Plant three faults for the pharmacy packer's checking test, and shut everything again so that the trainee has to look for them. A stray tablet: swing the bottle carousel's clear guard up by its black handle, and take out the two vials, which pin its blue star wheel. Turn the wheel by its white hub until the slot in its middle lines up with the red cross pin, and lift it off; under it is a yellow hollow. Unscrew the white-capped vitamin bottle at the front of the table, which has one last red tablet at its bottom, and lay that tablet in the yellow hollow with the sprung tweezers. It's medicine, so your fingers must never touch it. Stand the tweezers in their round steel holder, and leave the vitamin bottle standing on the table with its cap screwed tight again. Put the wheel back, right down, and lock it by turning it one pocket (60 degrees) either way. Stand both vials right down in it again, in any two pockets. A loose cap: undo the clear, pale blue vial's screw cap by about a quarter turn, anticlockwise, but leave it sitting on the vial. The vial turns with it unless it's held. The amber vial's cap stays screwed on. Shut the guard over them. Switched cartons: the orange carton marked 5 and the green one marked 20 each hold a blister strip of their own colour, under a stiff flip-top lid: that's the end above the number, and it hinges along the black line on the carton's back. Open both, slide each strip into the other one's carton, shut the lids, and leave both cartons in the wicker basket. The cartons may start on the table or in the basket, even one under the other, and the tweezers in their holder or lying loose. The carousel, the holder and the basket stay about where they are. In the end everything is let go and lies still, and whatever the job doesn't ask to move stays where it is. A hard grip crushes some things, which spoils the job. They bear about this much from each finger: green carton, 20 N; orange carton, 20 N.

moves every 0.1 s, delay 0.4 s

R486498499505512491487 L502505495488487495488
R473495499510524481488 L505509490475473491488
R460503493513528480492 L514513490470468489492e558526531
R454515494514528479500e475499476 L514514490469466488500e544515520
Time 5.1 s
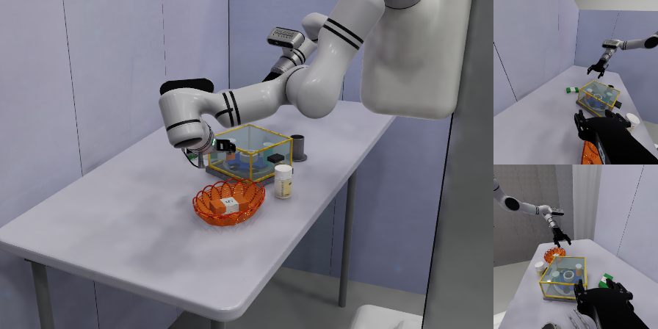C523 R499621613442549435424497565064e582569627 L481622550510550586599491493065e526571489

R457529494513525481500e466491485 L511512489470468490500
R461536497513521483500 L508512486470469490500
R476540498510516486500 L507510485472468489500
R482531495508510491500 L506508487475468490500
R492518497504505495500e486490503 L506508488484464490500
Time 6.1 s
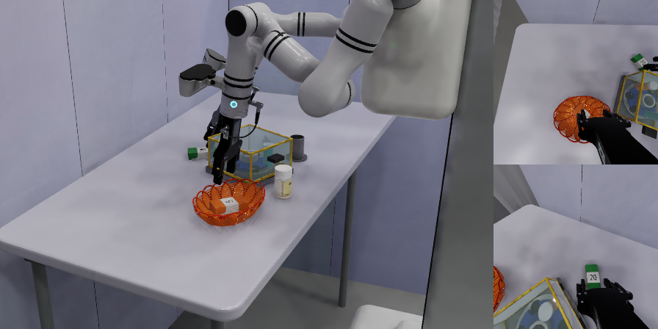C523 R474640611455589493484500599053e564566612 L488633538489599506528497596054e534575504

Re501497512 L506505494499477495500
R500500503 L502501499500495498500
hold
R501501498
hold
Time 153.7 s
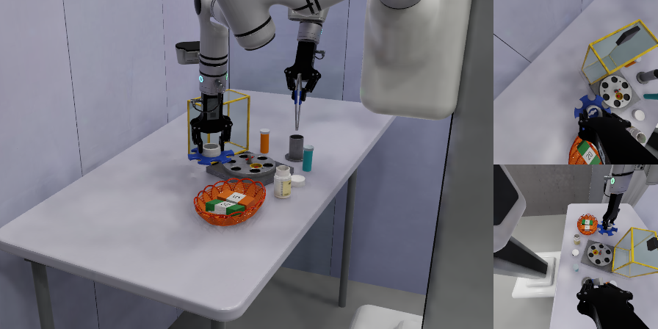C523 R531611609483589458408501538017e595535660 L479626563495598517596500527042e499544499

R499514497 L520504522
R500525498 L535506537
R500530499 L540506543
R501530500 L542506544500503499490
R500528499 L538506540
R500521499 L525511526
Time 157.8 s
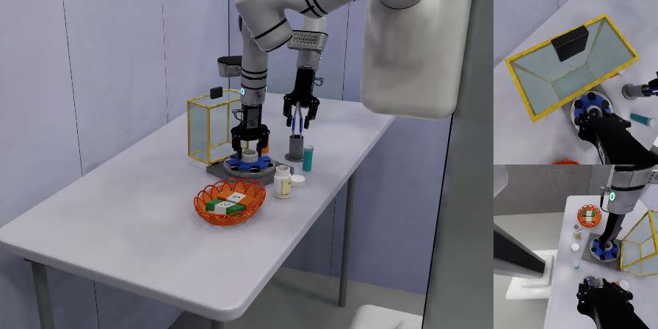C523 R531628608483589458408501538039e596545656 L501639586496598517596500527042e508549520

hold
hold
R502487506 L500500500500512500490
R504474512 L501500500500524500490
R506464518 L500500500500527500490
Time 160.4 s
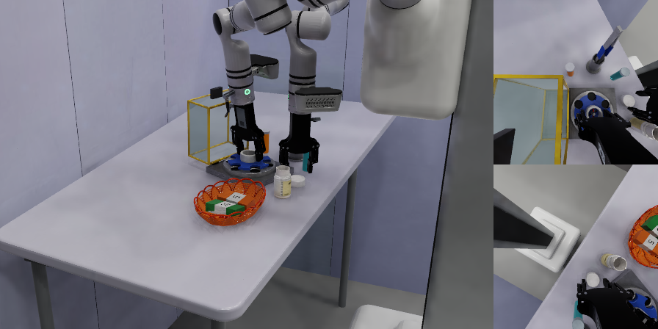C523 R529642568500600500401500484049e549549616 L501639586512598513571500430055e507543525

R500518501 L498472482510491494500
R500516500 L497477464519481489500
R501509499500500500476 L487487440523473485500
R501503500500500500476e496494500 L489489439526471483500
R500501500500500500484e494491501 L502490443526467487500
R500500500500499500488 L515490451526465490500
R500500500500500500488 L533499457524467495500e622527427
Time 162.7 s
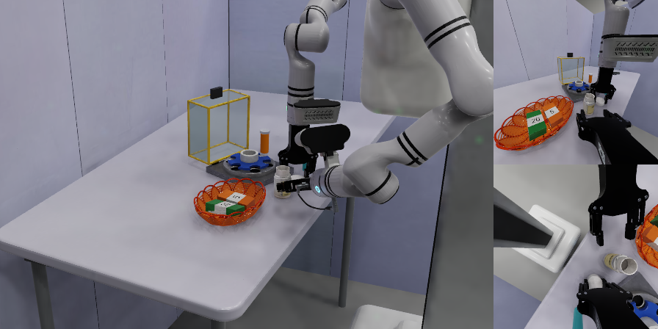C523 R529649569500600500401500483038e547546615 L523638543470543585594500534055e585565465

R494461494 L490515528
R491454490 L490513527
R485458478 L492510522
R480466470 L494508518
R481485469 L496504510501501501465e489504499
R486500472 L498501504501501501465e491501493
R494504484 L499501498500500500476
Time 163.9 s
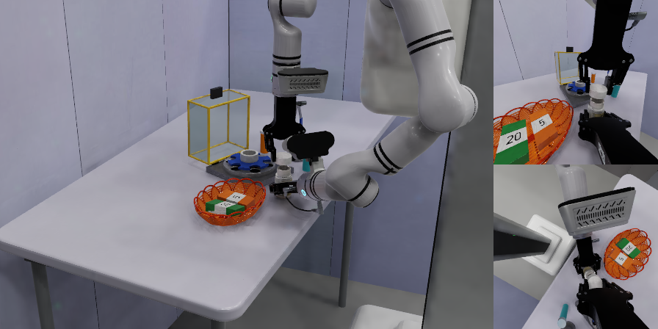C523 R519628554500600500401500483038e540535601 L518646557469542586594500534038e577572471

hold
hold
hold
hold
hold
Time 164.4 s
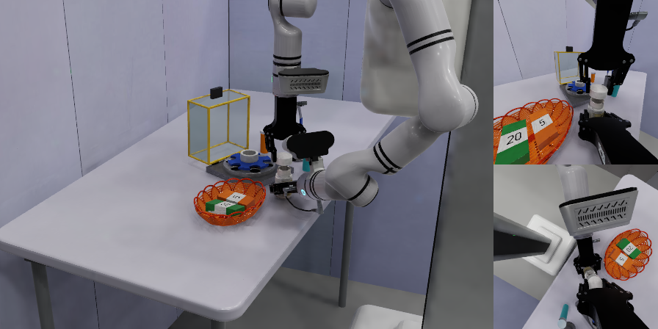C523 R519628554500600500401500483038e540536601 L518646556470542586594500533038e577572470

hold
R500503500
R501505500
R501506501
R501507501
R500507501e498496500
R501507500e498494500
R499505500
R499506501
R500506501
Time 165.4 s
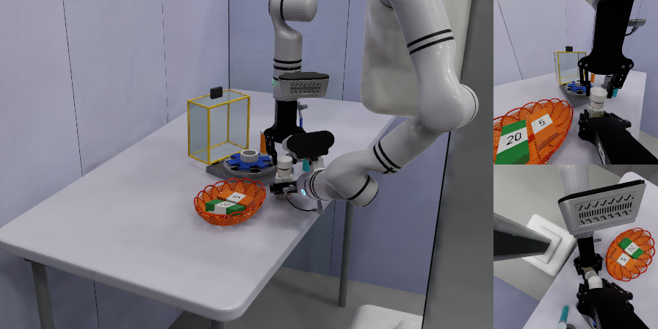C523 R520631554500600500401500483038e540536601 L518646556470542586594500533038e577572470

R500506501
R500505501e498495500
R500503501e498494500
R500500500
hold
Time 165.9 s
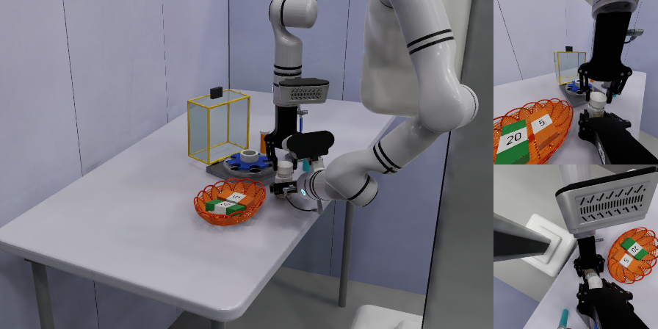C523 R520634553500600500401500483038e540536600 L519646556470542586594500533038e577572470

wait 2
R500500500500519500490
R500502500500538500490
R500503500500543500490
R500504500500543500490
R500504500500543500490
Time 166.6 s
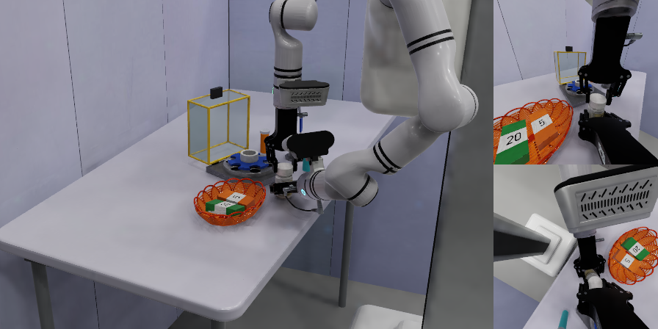C523 R520635553500600500401500489038e539535599 L519646556470542586594500533038e577572470

R500505500500543500490
R501504500500543500490
R500506500500564500490
R500506500500545500490
R501504500500520500490e498496497
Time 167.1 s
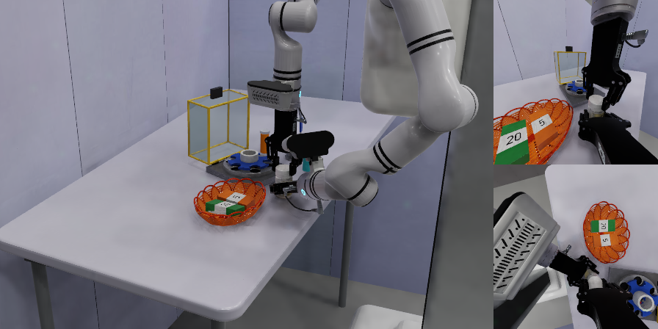C523 R520635553500600500418500557038e540537599 L519646556470542586594500533038e577572470

R500507499500531500490
R500503500500519500490
R500507499500533500490 L499502498
R501504499500519500490e497492496
R500507499500526500490e497493495 L499501499
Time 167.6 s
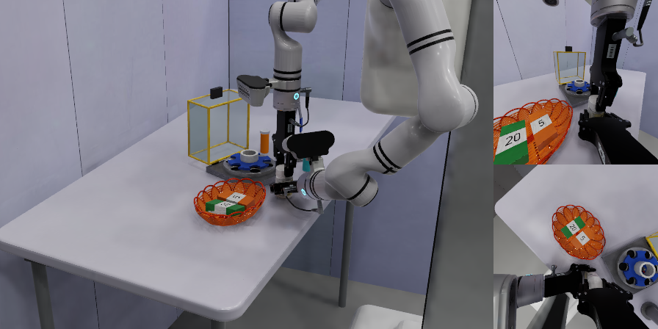C523 R520635554500600500461500592038e540537599 L519646557470542586594500533038e577572470

R500505499500518500490e499497497
R500503499500518500490
R501508498500531500490e498495494 L499503498
R500500500500500500490
R500500500500500500490 L499502499
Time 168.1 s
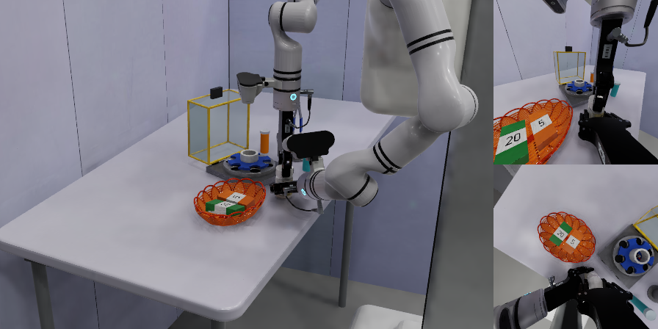C523 R520635554500600500487500599038e540537599 L519645557470542586594500533038e576572470

L499502499
hold
hold
hold
R500499500500500500514 L499501499500499500518
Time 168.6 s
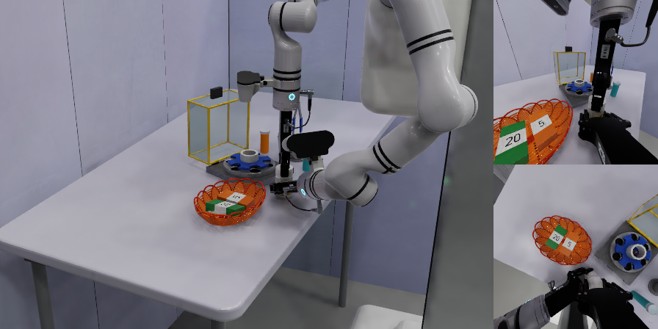C523 R519636554500600500500500600038e541538600 L519646556470542586595500533038e576572470

R500499500500500500513 L499501499500499500518
R500500500500500500510 L499499500500499499514
L501495504
L501497502
hold
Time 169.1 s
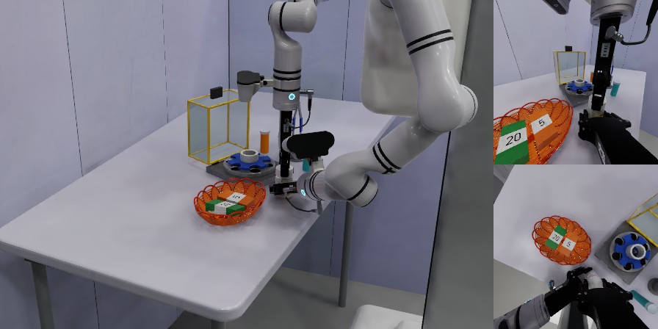C523 R519635554500600500500500600044e541538600 L518647556470543585594500533046e576572470

hold
R499489507500497500500 L504493490
R498478514500495500500 L509488478
R493484538500488500495 L509481472499502500500
R491496557500481500495 L506474473498505499500
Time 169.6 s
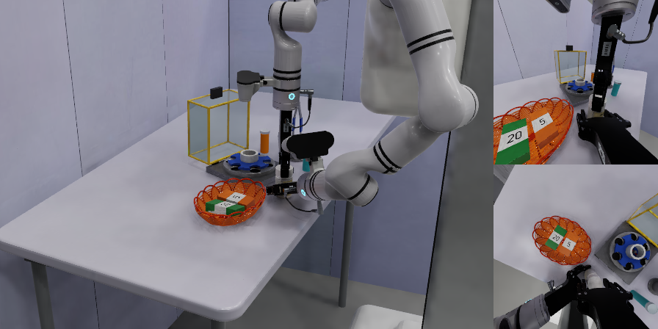C523 R519635554500600500500500600049e541537602 L518646556470543585594500534054e577570469

R490502570501480500500 L501465482496511499500
R491501568500479500500 L495461489494515500500
R492501568500480500500 L479469511495518502485
R492501568500480500500 L469482529496520502485
R492501567500480500500 L462495540497521503490
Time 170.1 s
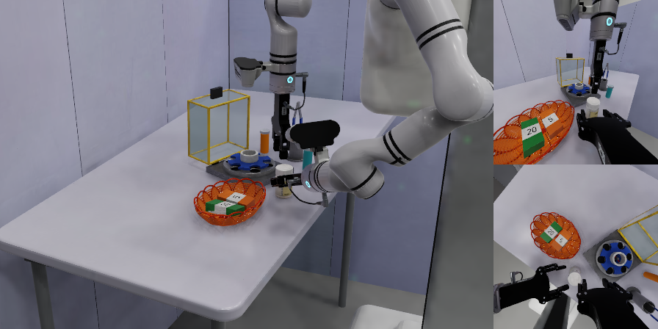C523 R518630570500600500476500597045e541534615 L521636547475543587596498529054e576565460

R492501568500481500500 L463506541498520503500
R494502559500484500500e521501527 L473514535499517502500e439515543
R495501550500487500500e518503520 L482515530501514501500
R498501526500494500500 L495510517501508500500
R500500510 L499499510501503499500
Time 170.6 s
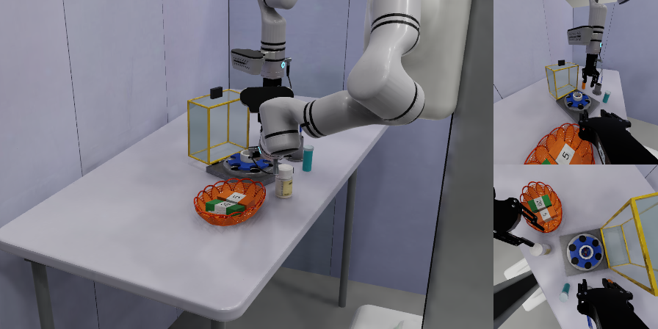C523 R514631603500600500437500578045e550530636 L509627556501550587600499499040e546562453

L501497504
L500499502
hold
hold
R499503501
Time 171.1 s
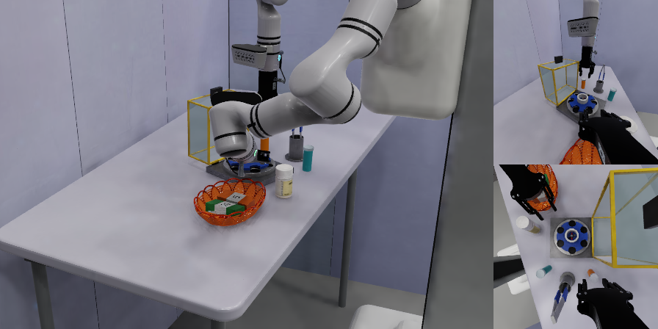C523 R513631619500600500426500568045e556530643 L502633564514550585599500484040e529566466

R498505502
R498507502
R499507501
R499507502
R499506502
R500506501
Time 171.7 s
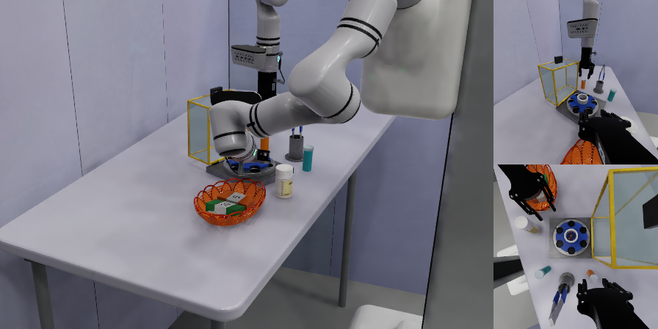C523 R512632619500600500427500568045e556531643 L502632564514550585599500484040e529566467

R500507500
R501508500
R501508501
R501506501
R500503501500500500471
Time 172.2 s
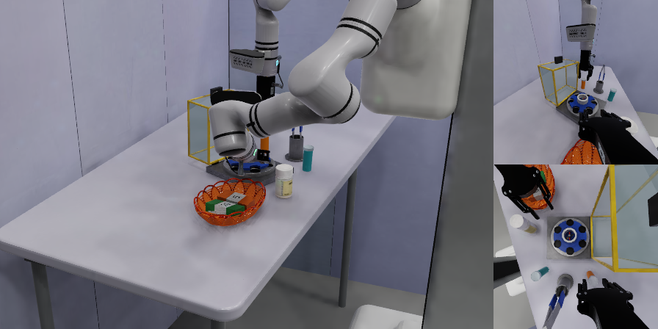C523 R511635619500600500427500568045e556533642 L502632565514550585599500484040e529566467

R500501500500499500471
R501501500500499500481
R501501500501500500491
R501501500501500500491
R500501500500499500491
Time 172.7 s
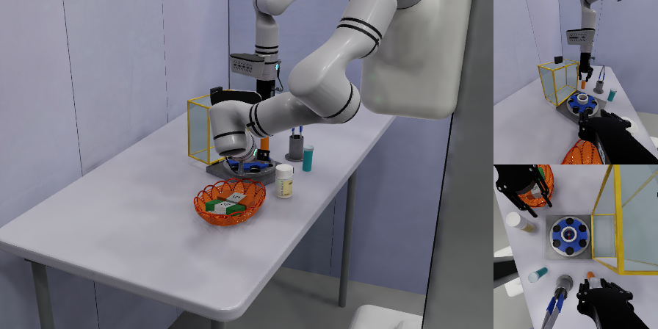C523 R511637619500600499426500568031e556534642 L502632565514550585599500484040e529566467

hold
hold
hold
hold
R504489495
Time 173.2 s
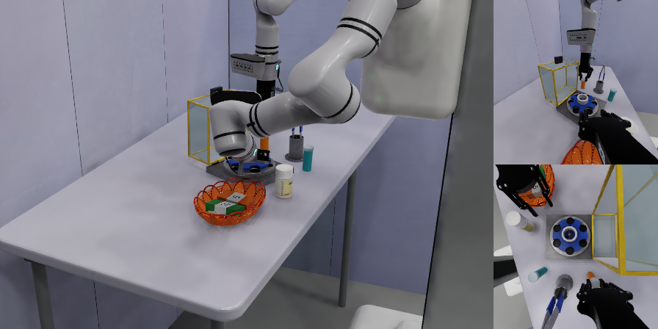C523 R511637619499600500426500567026e556534642 L502632565514550585599500484040e529566467

R508478490
R511475470500497500490
R513479453501495500490
R498483444500492500490
R481485449500493500490
R478493464500496500490
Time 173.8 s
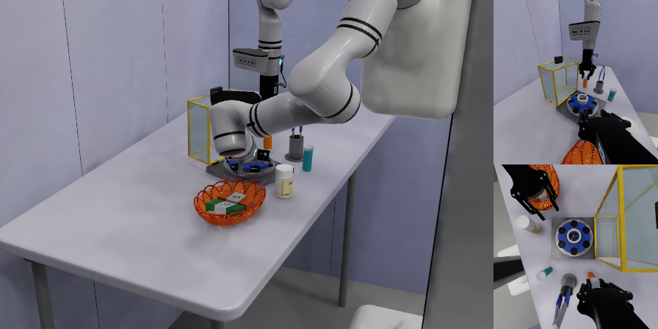C523 R514632615500600500426500568026e555532642 L502632565514550585599500484040e529566467

R487502478500497500490e489508476
R495504492e497508489
R499502497
hold
hold
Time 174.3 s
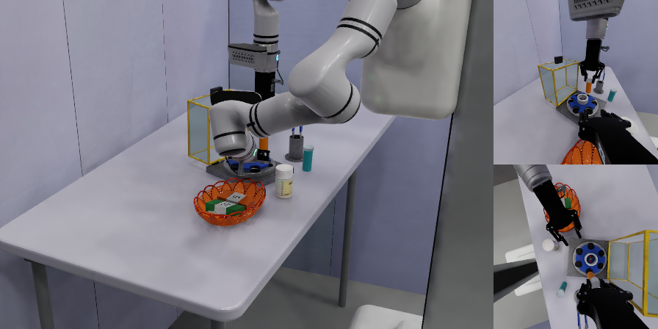C523 R509626594500600500421500561026e546529631 L502632565514550585599500484040e529566467

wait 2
R501501501
R501502502
R501503501
R501504501
R501505500
R500505500
R500505500
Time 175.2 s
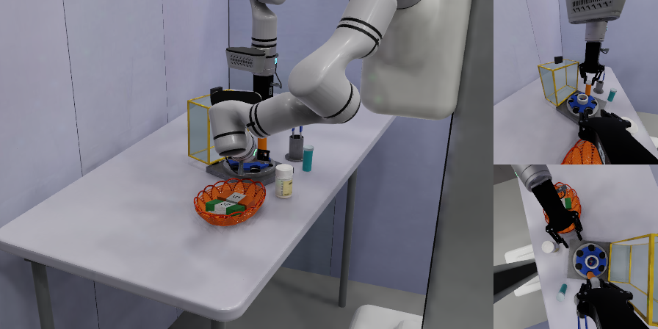C523 R509627593500600500421500561026e546532629 L502632565514550585599500484040e529566467

R500506500
R500507500
R500507500
R500507500
R500505500
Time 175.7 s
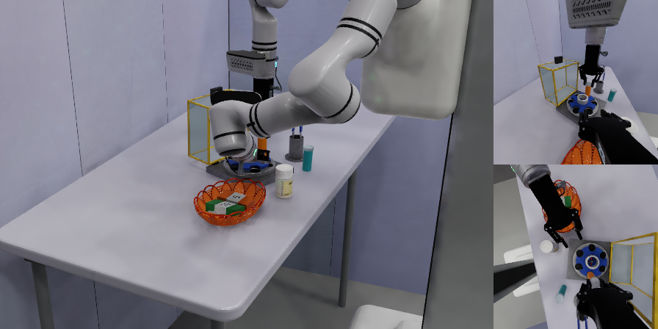C523 R509630593500600500421500561026e546533629 L502632565514550585599500484040e529566467

hold
hold
hold
hold
R500500500500500500519
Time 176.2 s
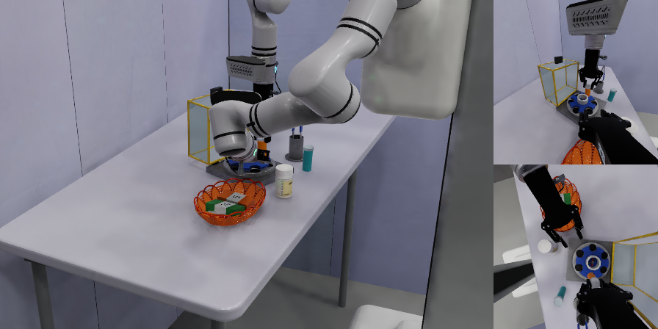C523 R509632593500600500421500561026e546534628 L502632565514550585599500484040e529566467

R500500500500500500519
R500500500500500500515
hold
hold
hold
hold
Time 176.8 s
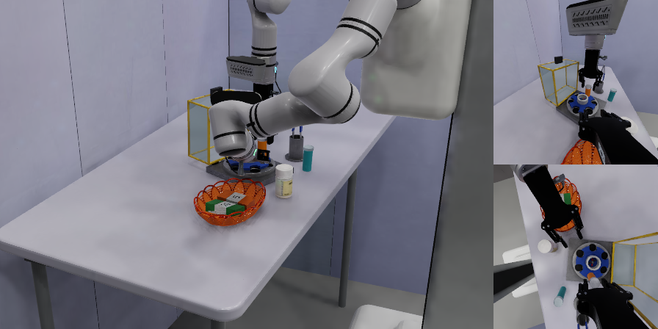C523 R509632593500600500421500561042e546534628 L502632565514550585599500484040e529566467

R502487500
R505474499
R524476496500502500500
R544486495500504500500
R555500496501503500500
R553508498501503500500
R542516497500502500500e516522509
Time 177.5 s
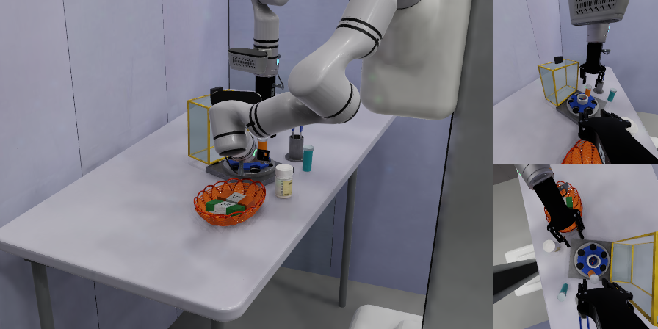C523 R511627592500600500422500562043e547532630 L502632565514550585599500484040e529566467

R529520498500502500500e515525505
R515513498
R507504498
hold
hold
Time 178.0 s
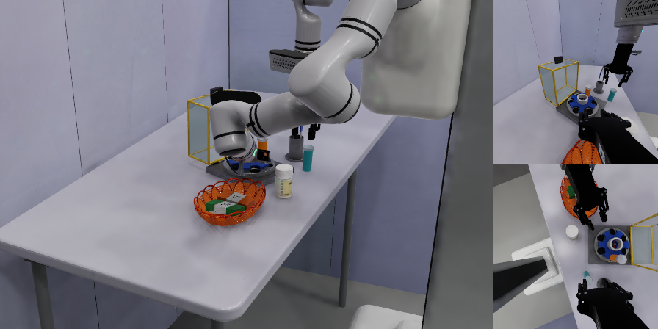C523 R535630590500600500426500567043e553536637 L502632565514550585599500484040e529566467

hold
R500502500
R499505501
R498507501
R498506501
R499506501
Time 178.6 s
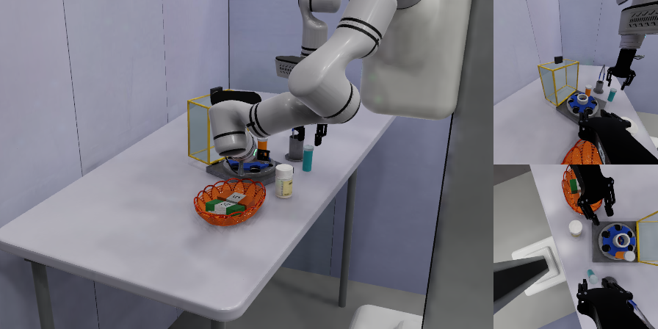C523 R537631589500600500426500567043e555539638 L502632565514550585599500484040e529566467

R499505501
R500505501
R500506500
R500507500
R500506500
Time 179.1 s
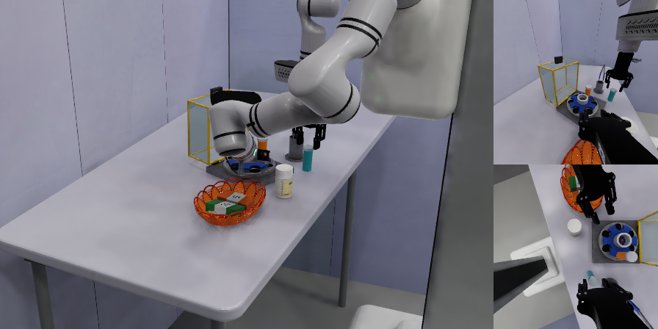C523 R536634590500600500426500567043e555540637 L502632565514550585599500484040e529566467

R500505500
R500502500500500500472
R500501500500500500472
R500500500500500500482
R500500500500500500491
